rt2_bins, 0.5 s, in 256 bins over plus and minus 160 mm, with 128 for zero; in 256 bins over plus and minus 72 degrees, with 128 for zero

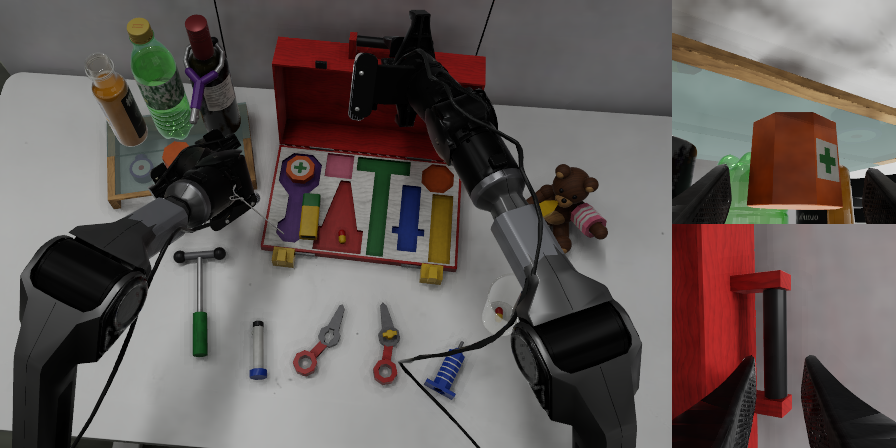R 594 -35 245, 79 37 -49, 54 -2 84, 23. L 498 265 70, 49 52 -70, -72 70 2, 65. Camera 4 -22 954, 42 4 -91, 10 -99 0

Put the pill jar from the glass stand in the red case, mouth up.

0 128 128 128 128 128 128 197 130 129 125 128 128 128 89
